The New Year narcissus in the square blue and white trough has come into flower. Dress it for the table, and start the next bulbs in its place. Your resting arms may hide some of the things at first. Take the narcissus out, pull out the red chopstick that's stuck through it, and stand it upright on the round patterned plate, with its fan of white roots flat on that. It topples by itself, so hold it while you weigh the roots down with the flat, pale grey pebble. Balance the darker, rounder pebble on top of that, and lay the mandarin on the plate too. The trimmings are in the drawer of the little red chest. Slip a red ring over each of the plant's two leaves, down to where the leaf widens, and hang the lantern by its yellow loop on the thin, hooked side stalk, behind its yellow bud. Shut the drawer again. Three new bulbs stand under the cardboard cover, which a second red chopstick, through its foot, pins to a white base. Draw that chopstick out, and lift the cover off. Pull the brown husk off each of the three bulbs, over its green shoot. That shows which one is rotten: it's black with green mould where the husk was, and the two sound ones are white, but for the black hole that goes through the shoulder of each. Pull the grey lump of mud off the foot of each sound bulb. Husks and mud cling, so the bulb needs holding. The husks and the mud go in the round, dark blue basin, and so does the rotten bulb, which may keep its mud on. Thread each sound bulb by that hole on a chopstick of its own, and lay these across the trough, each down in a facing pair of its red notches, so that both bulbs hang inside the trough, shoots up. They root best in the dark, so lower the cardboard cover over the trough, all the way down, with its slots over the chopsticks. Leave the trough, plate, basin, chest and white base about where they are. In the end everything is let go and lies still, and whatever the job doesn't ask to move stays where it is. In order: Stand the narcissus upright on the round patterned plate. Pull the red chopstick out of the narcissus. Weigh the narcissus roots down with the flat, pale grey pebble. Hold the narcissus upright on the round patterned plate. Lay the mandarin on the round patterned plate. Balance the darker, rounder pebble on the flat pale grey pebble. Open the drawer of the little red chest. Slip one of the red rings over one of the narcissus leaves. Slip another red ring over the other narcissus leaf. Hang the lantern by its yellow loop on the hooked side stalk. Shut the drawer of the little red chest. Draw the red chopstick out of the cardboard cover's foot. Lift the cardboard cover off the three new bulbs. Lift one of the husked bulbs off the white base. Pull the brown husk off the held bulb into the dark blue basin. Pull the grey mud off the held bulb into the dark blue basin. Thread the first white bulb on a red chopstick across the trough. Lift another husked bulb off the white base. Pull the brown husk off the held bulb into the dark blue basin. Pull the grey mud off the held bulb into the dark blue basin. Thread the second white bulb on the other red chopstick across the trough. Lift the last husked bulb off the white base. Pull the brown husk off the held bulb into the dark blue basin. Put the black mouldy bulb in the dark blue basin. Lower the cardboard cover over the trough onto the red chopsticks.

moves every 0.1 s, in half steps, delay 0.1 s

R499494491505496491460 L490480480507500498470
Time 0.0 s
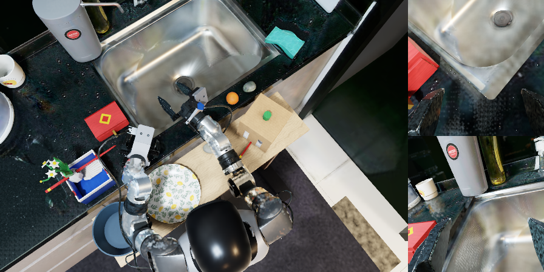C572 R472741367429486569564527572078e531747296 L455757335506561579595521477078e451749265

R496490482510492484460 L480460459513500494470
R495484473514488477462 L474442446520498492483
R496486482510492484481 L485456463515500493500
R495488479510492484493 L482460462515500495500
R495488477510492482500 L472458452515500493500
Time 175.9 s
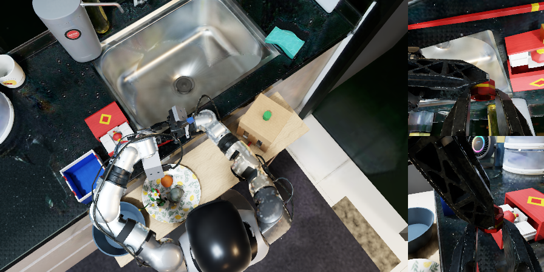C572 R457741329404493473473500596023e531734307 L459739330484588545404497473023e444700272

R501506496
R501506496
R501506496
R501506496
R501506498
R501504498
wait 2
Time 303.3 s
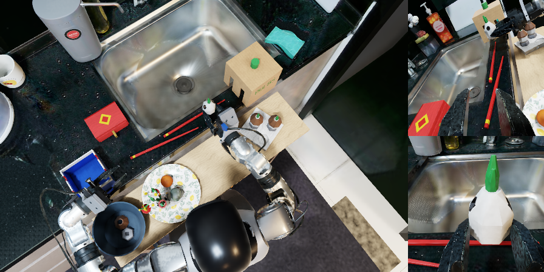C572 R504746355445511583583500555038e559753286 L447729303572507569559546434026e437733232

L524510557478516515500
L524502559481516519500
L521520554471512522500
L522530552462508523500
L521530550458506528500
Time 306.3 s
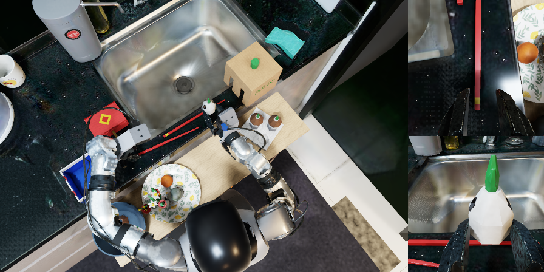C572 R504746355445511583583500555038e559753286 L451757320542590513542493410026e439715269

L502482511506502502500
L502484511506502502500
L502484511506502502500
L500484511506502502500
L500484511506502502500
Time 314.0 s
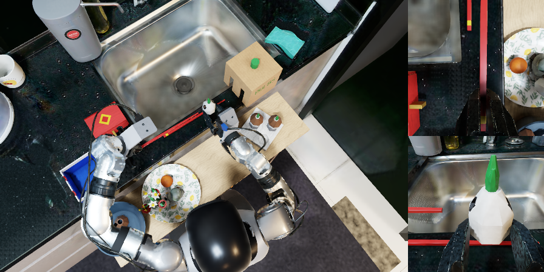C572 R504746355445511583583500555038e559753286 L456740320535591524553502415005e439703265

L498492506
L498490506
L498490506
L498490506
L498490506
L498490506
L498490506
L498490506
L501492504
L501494504
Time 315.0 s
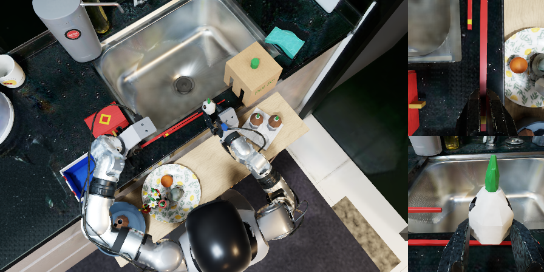C572 R504746355445511583583500555038e559753286 L456740320535590525554503416005e439703265

L501494503
L501494503
L502496501
hold
hold
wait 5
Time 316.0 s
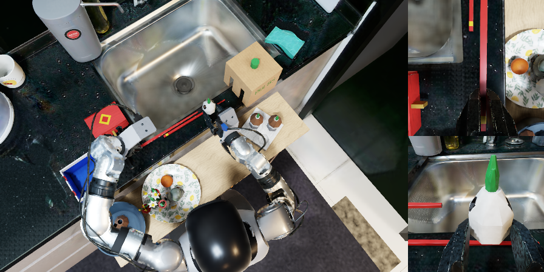C572 R504746355445511583583500555038e559753286 L456739320535590526553504416005e439703265

hold
L505500504
L508500507
L509500510
L511498512
L511498512
L511498510
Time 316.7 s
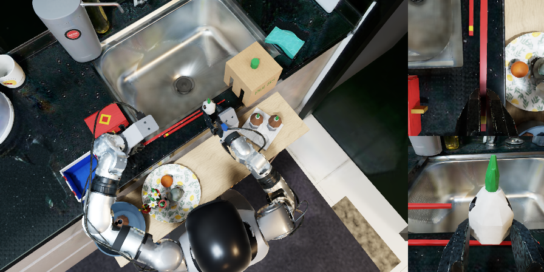C572 R504746355445511583583500555038e559753286 L458740322535590526553503415005e440703266

L509498510
L511498510
L509498510
L510498508
L508496507
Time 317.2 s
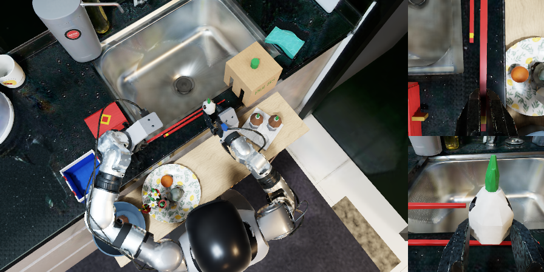C572 R504746355445511583583500555038e559753286 L460740324535590526554503416005e441703269

L508496507
L510498508
L513498511
L515498512
L513498511
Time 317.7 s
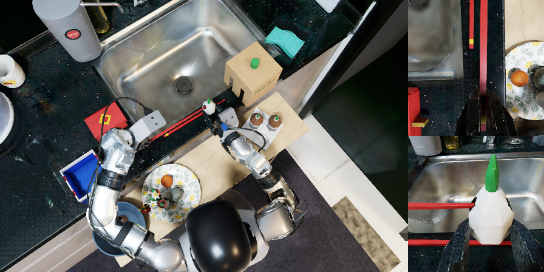C572 R504746355445511583583500555038e559753286 L463740325535590526553503415005e442703270

L509496510
L511496510e510488508
L513496511
L511502506
L510504508
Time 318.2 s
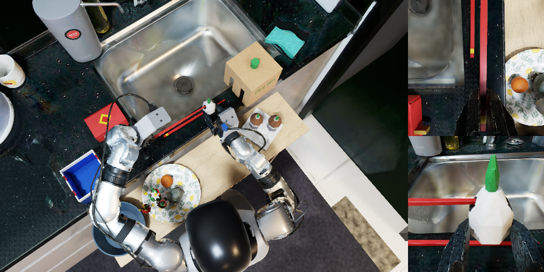C572 R504746355445511583583500555038e559753286 L466739327536590526553503415005e444702272

L509502510
L509502510
L507500509
L509498510
L512498508
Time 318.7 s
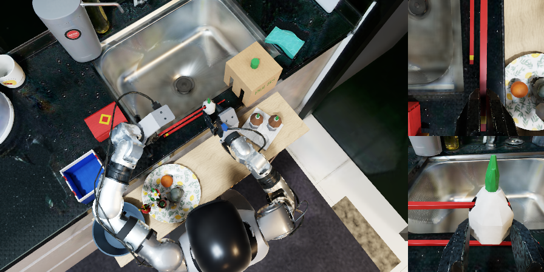C572 R504746355445511583583500555038e559753286 L469740329535590526553503415005e446702274

L506498506
L501498503
L499496502
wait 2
R495500496 L508498507
R488500492 L518498515
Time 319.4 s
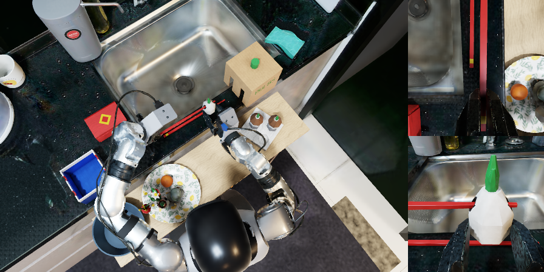C572 R504746355445511583583500556038e559754286 L470740330535590526554503416005e447702276

R481500487 L523498519
R481498489 L521496520
R479498488 L521496518
R479496488 L521498518
R479494488 L519496517
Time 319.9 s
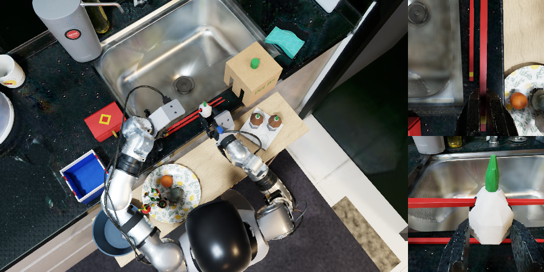C572 R500747352446512583584500555038e557755285 L476740333535590525553503415005e451702279

R481492489 L517496517
R482492492 L514494515
R487494495 L505494510
R487494495 L506494508
R486494493 L507496511
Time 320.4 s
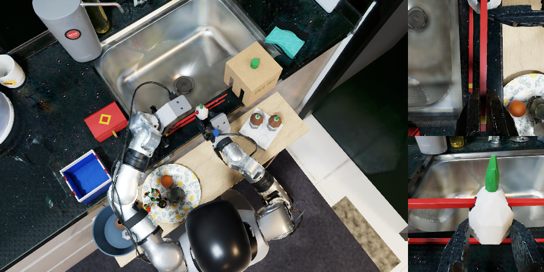C572 R498747351446512583584500555038e555755285 L479740336536590525554502416005e455702282

R484494492 L511496512
R484494492 L509494512
R489494496 L504494508
R491494497 L500494506
R492494497 L499494504
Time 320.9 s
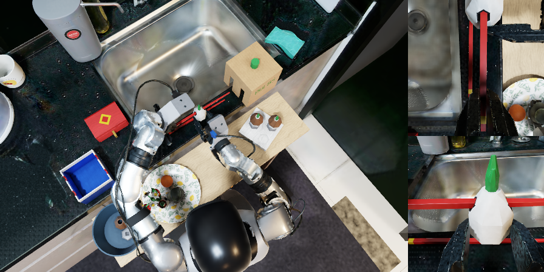C572 R497747350446511583584500555038e555755285 L481740337536590525554502416005e456702283

R492494497 L499494504
R492494497 L497494503
R492494497 L497494503
R492494497 L497494503
R496496499 L497496503
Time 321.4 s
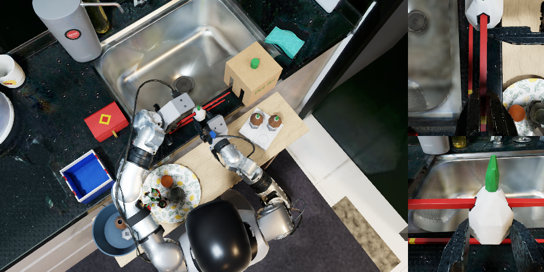C572 R496747350445511583584500555038e554755285 L481740337536590525554502416005e456702283

R496496501 L497496503
R496496501 L497496503
R496496501 L497496503
R496498499 L497498503
R498498499 L497498503
L497498503
R496498501 L497498503
L497498503
L497498503
L497498503
L497498503
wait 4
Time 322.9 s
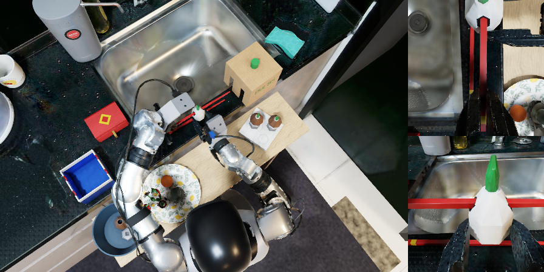C572 R496746350445511583583499555038e554755285 L481740337536590526554503416005e456701283

R500500500500500500516
R501500498500500500516
R500500500500500500513
hold
hold
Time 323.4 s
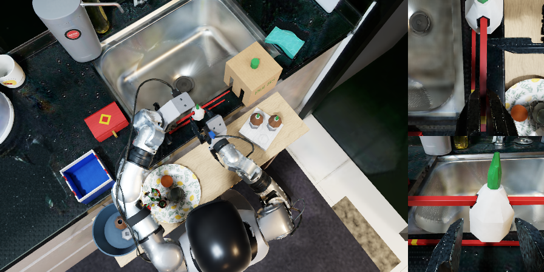C572 R495746350445511583583499556052e555755284 L481739338535590526554504416005e457701283

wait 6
R519496475
R534494451
R533490448
R543504462502508501500
R559522476503518499500
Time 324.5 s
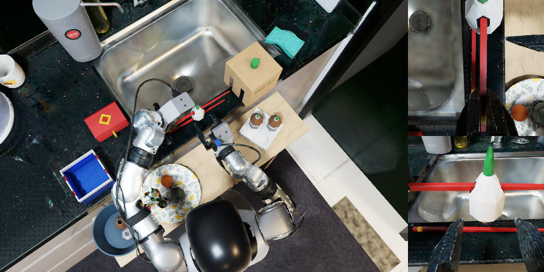C572 R501746343446511583584499555052e559756278 L481739338535590526554504416005e457701283

R562526481504520499500
R561524490506522500500
R565530497506526500500
R572540500504528499500
R549528500503518499500
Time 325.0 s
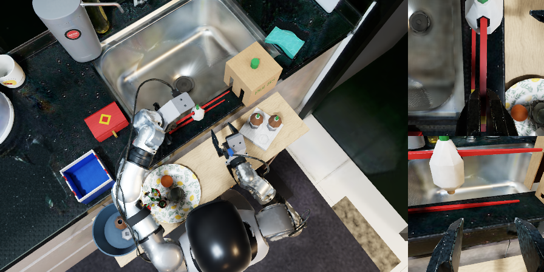C572 R516754341463509592593497537052e564756267 L481739337535590526554504416005e456701283

R547530498502520501500 L487492493507498505496
R558538497502524501500 L474482489515498512496
R574552494500530500500 L471476486521498514496
R550534496501520498500 L491480490514502507496
R551532494500520500500 L490480492516502508496
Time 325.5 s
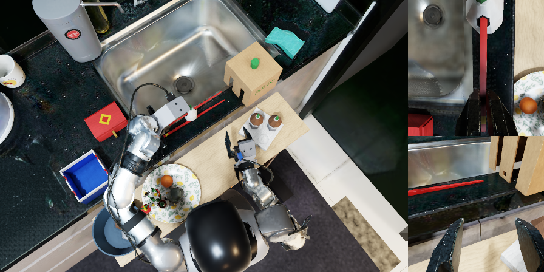C572 R528761342479507598598497521052e565756259 L475737335527590534555515418005e451700279

R561540494500524500500 L483478494521500512496
R575548492499530502500 L477476492524500515496
R571556497499534502500 L479480493526502516496
R568560499499536502500 L475482493528502516496
R554554498497530501500 L482486496523502512496
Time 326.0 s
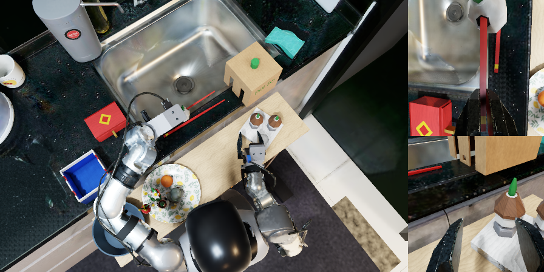C572 R541771342501507600600500499052e563756255 L468734334517585549552535422005e445700273

R530528498500516500500 L480486495524502515496
R511508498 L475484498529502519496
R503502497 L468484495534502523495
R499502496 L469482498538502524496
R499502496 L468480500536502523495
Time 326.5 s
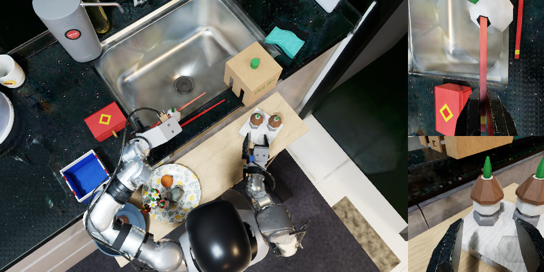C572 R545774342508507599600500492052e560757255 L461733332505576565546556431005e440702266

R499502496 L477478500533502520496
R499502496 L482478502528502518496
R499502496 L490484505519502511496
R499502496 L490486505516502510496
R499502496 L486486504516500508496
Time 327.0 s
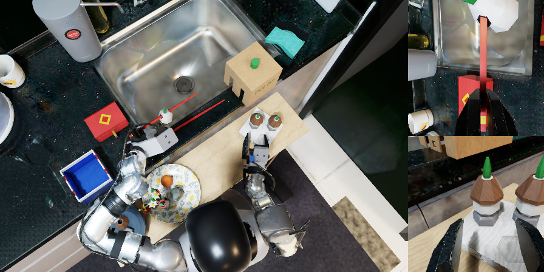C572 R545774342508507599600500492052e560757255 L457731332498565576538571441005e437705260

R499502496 L483486500519500511495
R499502496 L485488501519500511496
R499502496 L487484502519502511495
R499502496 L492486504514502507496
L496488505509502503495
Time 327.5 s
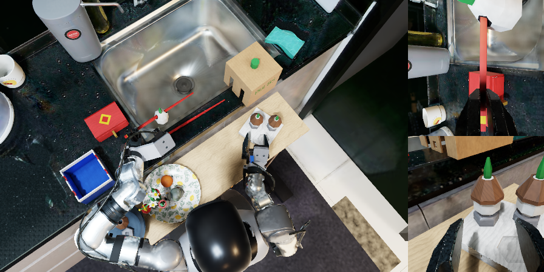C572 R545774342508507599600500492052e560757255 L453730331494556582533579449005e435706257

L500492506
L499492504
L497494503
L497494503
L497494503
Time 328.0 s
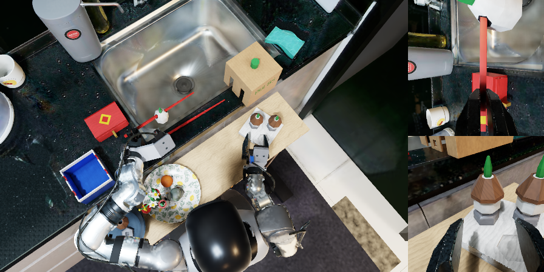C572 R545774342508507599600500492052e560757255 L454730331495555583533580449005e435706256

L495494502
L497494503
L497492503
L499494504
L499494504
L499494504
L499494504
L499494504
L499494502
L499496502
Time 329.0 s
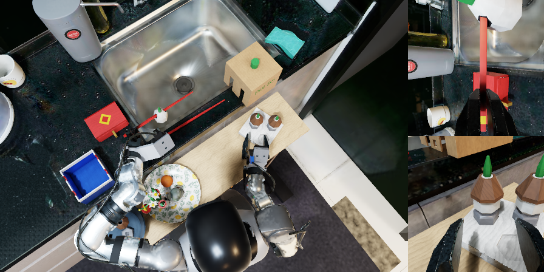C572 R545774342508507599600500492052e560757254 L453729332494555584533580450005e435707256

hold
hold
Le498528512
Le497556522
L498490499e501572528
L495468502509496503495e507570528
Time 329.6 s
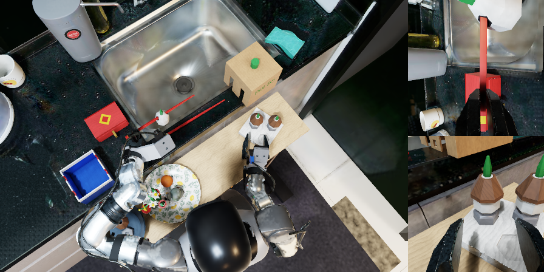C572 R545774342508507599600500492052e560757254 L454733331496559581533577446005e435715259

L491466501511496504495e513568528
L489472500509496503495e518568527
L487474500509496505495e525568526
L490480499507496505495e521546520
L486480497506494506495
